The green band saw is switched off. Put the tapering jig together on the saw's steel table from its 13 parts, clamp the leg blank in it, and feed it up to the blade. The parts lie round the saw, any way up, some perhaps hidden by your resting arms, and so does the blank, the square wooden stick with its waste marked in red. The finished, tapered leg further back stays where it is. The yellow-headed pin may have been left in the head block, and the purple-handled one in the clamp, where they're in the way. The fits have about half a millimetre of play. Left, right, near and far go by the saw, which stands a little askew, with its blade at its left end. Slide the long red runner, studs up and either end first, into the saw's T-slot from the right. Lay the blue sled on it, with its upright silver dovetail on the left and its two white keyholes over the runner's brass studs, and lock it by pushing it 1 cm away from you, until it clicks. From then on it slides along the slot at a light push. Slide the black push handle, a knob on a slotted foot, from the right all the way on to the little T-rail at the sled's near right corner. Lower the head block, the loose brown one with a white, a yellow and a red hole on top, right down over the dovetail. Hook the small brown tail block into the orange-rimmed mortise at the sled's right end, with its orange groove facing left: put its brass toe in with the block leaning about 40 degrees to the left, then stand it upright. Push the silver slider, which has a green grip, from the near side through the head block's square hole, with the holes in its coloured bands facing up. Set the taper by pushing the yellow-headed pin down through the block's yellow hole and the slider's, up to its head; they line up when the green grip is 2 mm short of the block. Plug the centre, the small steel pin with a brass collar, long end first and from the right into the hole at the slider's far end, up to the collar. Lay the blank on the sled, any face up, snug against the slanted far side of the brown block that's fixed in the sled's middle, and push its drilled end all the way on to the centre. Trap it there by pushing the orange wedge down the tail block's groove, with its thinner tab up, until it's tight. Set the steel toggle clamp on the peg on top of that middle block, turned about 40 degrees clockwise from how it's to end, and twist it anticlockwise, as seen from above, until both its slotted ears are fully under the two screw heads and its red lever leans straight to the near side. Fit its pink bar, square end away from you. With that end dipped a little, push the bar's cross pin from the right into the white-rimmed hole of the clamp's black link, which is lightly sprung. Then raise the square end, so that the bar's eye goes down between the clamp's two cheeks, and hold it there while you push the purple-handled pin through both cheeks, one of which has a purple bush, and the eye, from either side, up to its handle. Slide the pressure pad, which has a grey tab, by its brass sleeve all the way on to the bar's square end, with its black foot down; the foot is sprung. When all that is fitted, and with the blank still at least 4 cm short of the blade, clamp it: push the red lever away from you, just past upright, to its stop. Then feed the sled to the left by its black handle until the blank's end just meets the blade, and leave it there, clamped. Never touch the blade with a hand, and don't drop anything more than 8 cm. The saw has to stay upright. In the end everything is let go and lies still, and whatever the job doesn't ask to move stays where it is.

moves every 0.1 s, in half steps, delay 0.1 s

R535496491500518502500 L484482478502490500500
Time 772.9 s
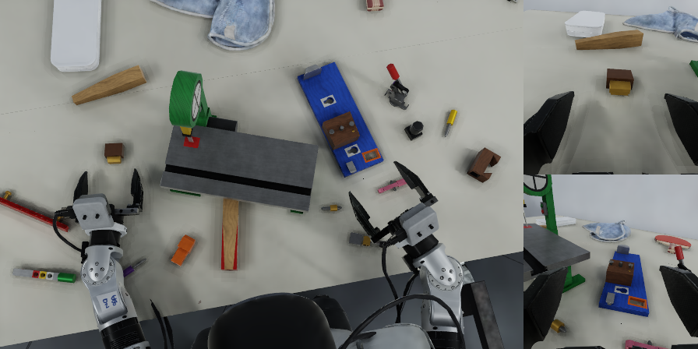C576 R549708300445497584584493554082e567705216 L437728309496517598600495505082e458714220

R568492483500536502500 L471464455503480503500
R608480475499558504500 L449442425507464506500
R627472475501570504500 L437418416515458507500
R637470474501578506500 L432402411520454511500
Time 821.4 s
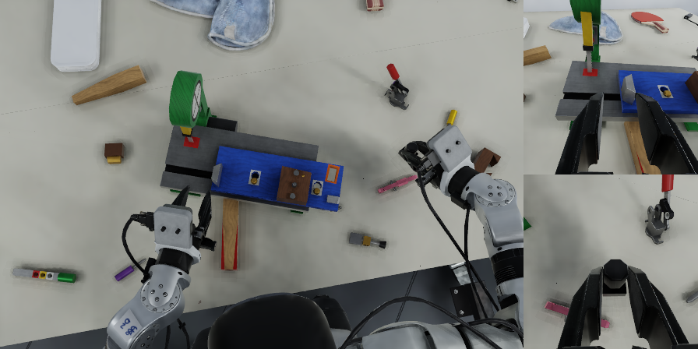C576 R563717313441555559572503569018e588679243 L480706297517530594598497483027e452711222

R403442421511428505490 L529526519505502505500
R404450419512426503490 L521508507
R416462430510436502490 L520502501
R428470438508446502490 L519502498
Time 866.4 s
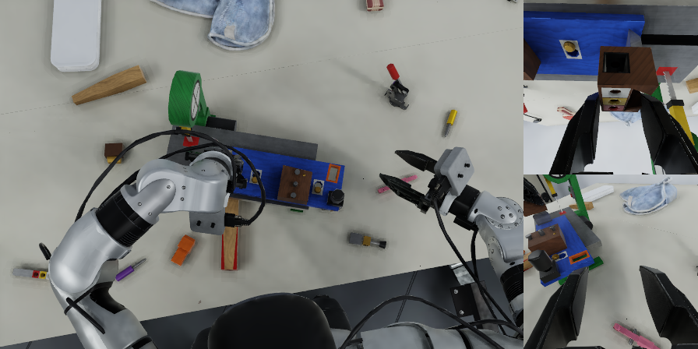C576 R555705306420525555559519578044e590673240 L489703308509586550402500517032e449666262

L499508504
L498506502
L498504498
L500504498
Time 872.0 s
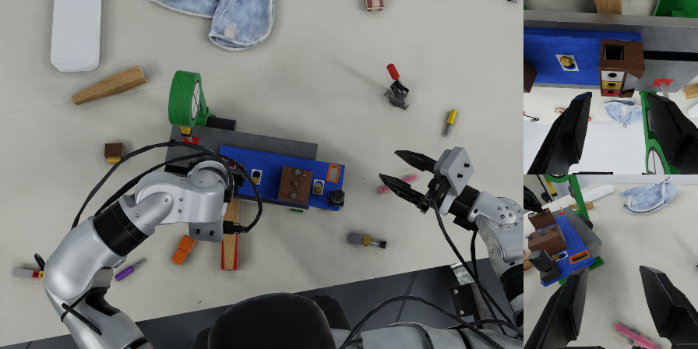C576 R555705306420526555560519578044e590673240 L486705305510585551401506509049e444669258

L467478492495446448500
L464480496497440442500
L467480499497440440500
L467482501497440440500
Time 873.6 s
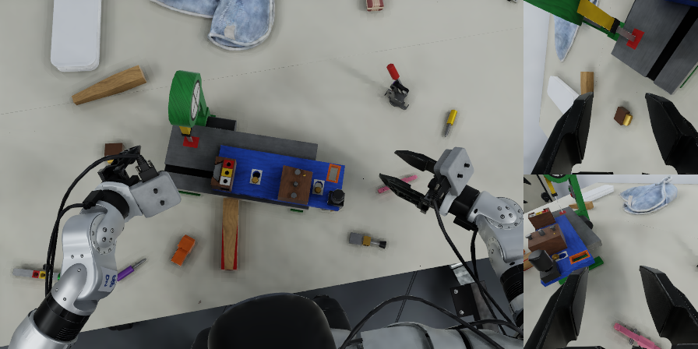C576 R555705306420526555560519578044e590673240 L456702306520563575543564436046e432685232

L447518506496436446500
L445524508496436446500
L443534508494436447500
L442548509494436447500
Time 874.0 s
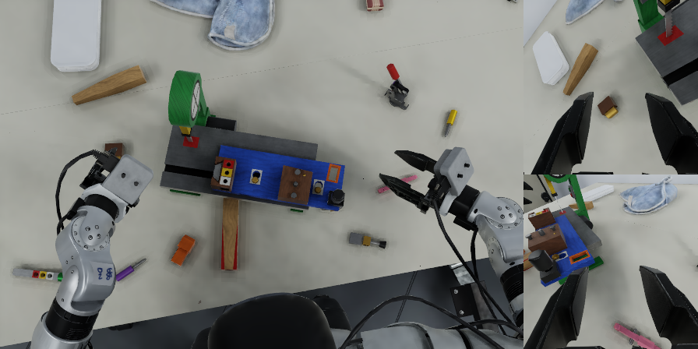C576 R555705306420526555560519578044e590673240 L448706308512558580582540459046e437694233

L444556512494436447500
L445578516493440449500
L448594521492444453500
L459588519495460468500
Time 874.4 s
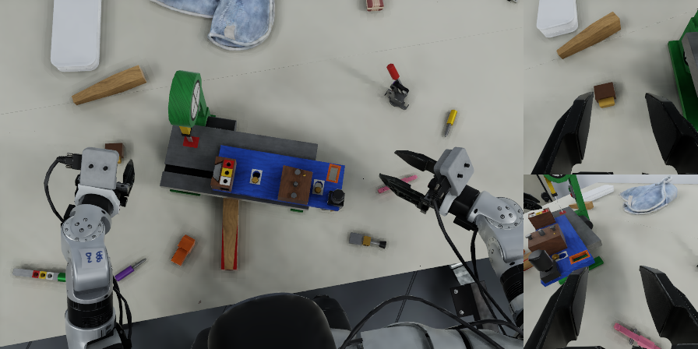C576 R555705306420526555560519578044e590673240 L441719312502559580600506493046e445703236

L469572518498474483500
L483538511501488496500
L495518503
hold
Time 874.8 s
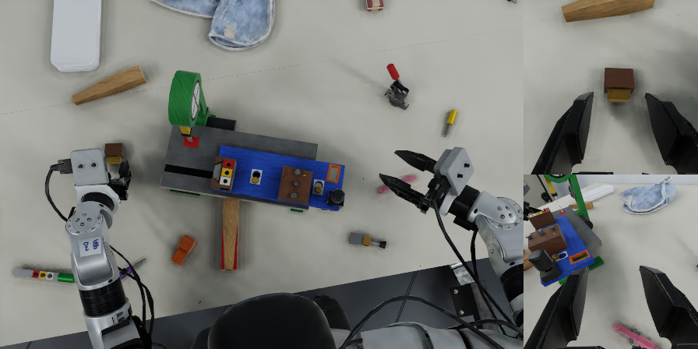C576 R555705306420526555560519578044e590673240 L437728314497560580600497506046e450706237

L504502501e491496494
L504502499499504504500e491496496
L512504501500506502500
L508502500
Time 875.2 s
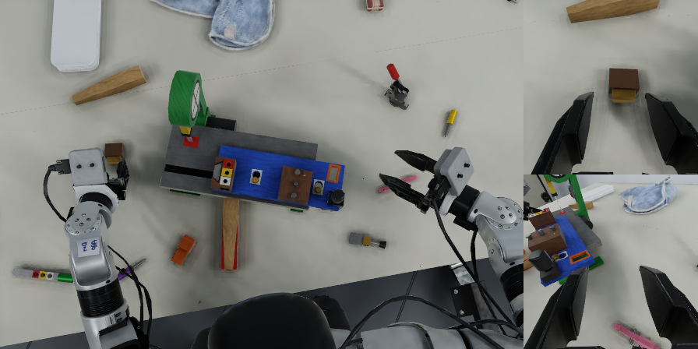C576 R555705306420526555560519578044e590673240 L436728314496561579600498506046e450706237

L504498501
hold
hold
hold
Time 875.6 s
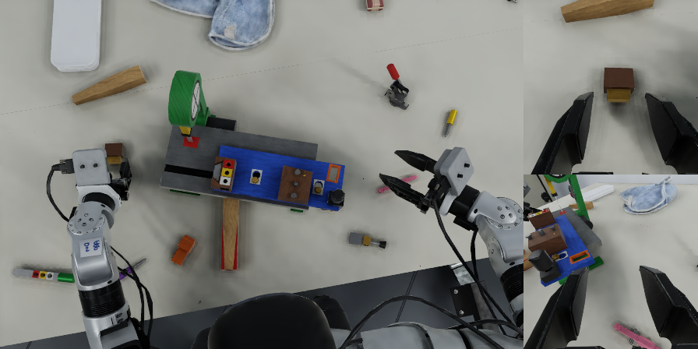C576 R555705306420526555560519578044e590673240 L437728314497561580600499504046e450706237

hold
L498504510
L499508520
L499512524500500502500
L499514520
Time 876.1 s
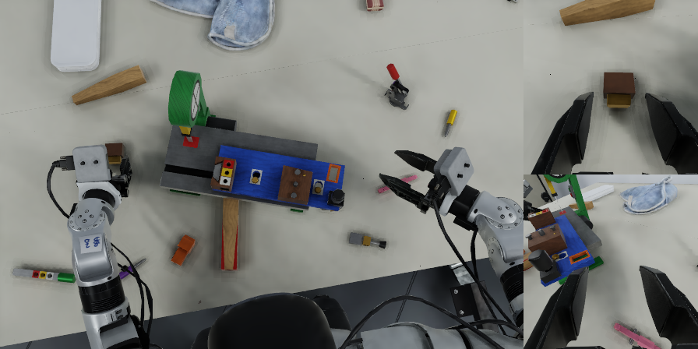C576 R555705306420526555560519578044e590673240 L437729316497560580600499504046e450706238

L498514516
L499510512
L501508513
L501508515
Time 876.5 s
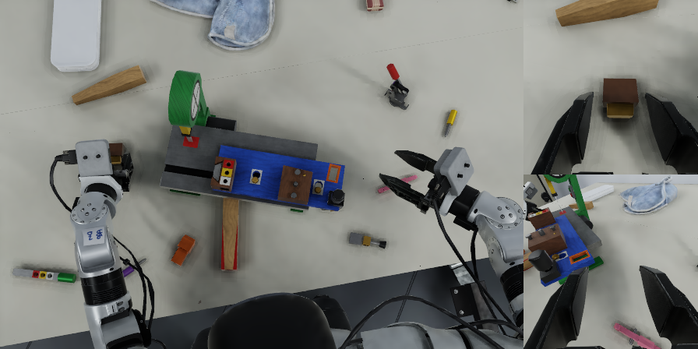C576 R555705306420526555560519578044e590673240 L437731318497560580600500504046e450705240

L501508515
L500506510500500500460
L501504504500500500460
L502500502500500500469
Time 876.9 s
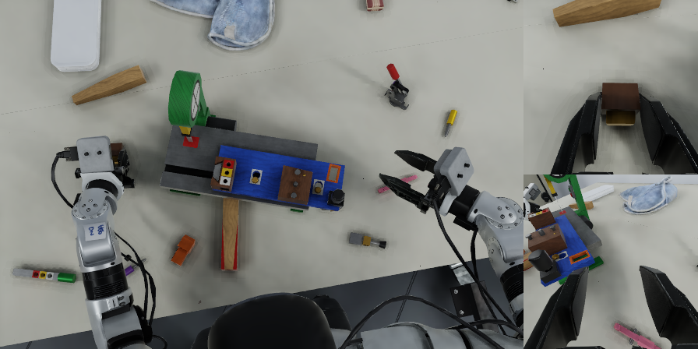C576 R555705306420526555560519578044e590673240 L437732320496560580600500504031e451705242

L503500503500500500470
L503500503500500500470
hold
hold
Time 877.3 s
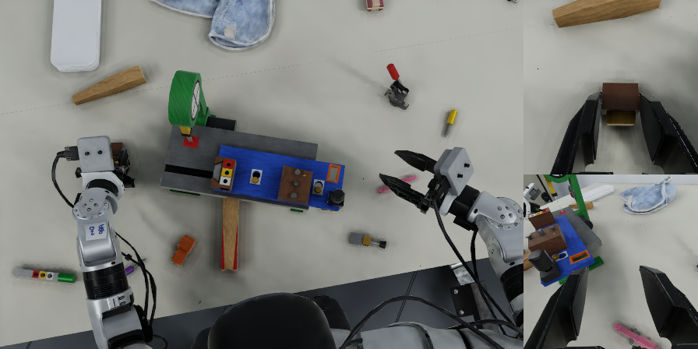C576 R555705306420526555560519578044e590673240 L437732320496560580600500504031e451705242

hold
hold
L500492500
L500482500
L500474500
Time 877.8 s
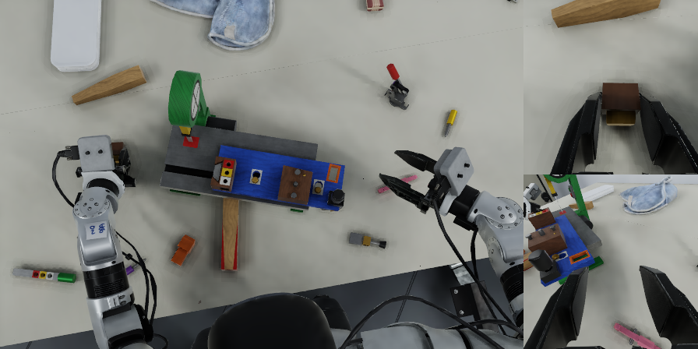C576 R555705306420526555560519578044e590673240 L437731320497561579600500504031e451704242

L498468502
L507452487500504500490
L520434476500508500490
L545418457500522498490
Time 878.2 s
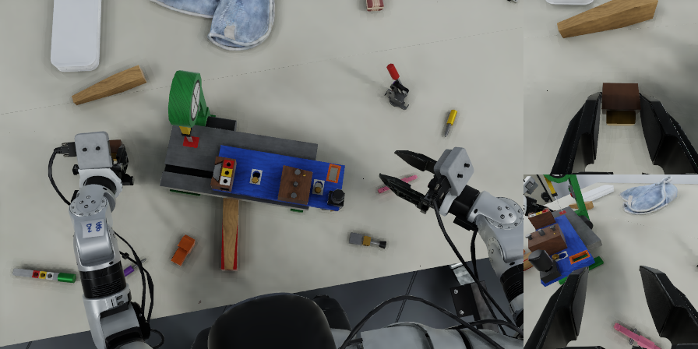C576 R555705306420526555560519578044e590673240 L438723319497561579600502503031e449703242

L567414441500532498490
L587426432500544498490
L603444427498550498490
L609466424497556497490
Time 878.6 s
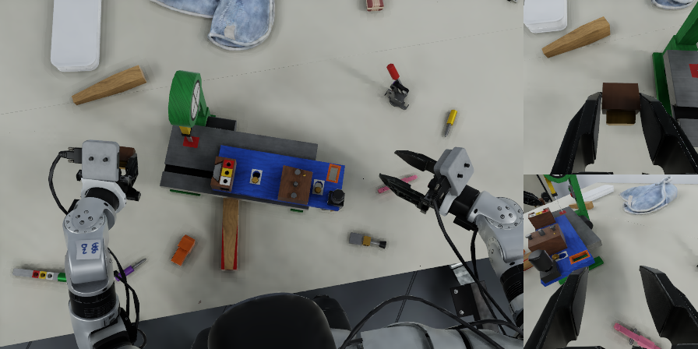C576 R555705306420526555560519578044e590673240 L451709309516560578598501479031e445701240

L614480423498560498490
L616496424498562500490
L619504427498564500490
L619514427496564499490
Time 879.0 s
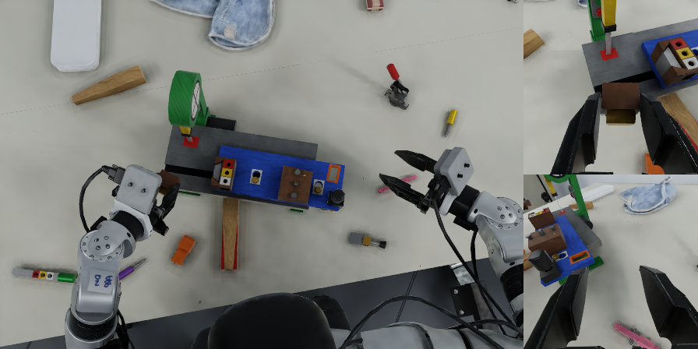C576 R555705306420526555560519578044e590673240 L472706296543560567584501445031e443700237

L619522429496564499490e487494483
L618530430498562500490e487492487
L620538431497562497490
L619546435497560495490
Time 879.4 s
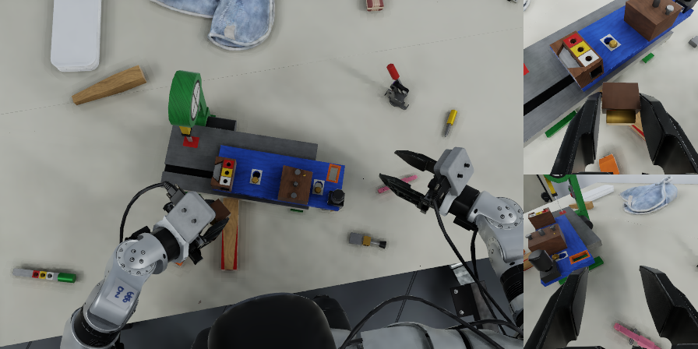C576 R555705306420526555560519578044e590673240 L493711285565561546557501418031e442700236

L613554437497556497490
L600562449498548500490
L592570455498542500490
L567566468498530500490
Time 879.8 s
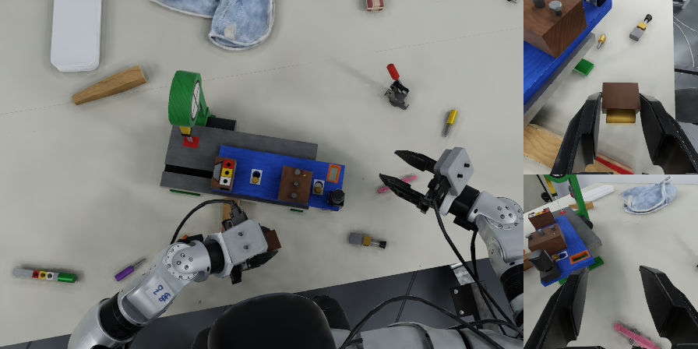C576 R555705306420526555560519578044e590673240 L511721275576561523529500404031e445702238

L546558478498520500490
L523534489500508500490
L512514494
L502502498
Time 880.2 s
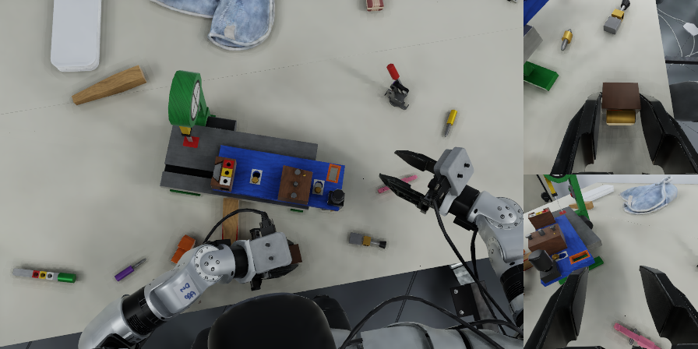C576 R555705306420526555560519578044e590673240 L517728272577561516520500402031e447703239

hold
hold
L502506500
L502512502499500496490
